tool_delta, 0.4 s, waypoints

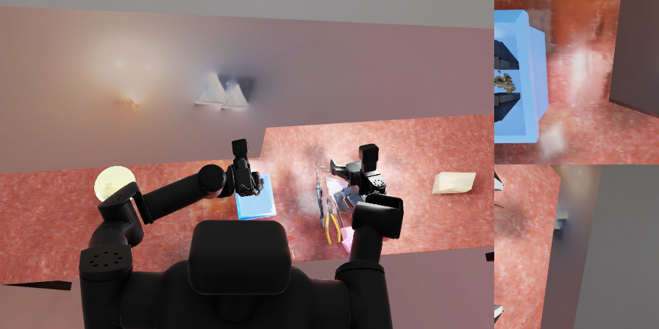R 339 1120 455, -18 57 80, 97 -2 23, 107. L 38 1212 371, 20 97 12, 97 -21 13, 27. Camera 1259, 1 94 35, 100 -1 0

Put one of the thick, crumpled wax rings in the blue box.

L497498512501499501518
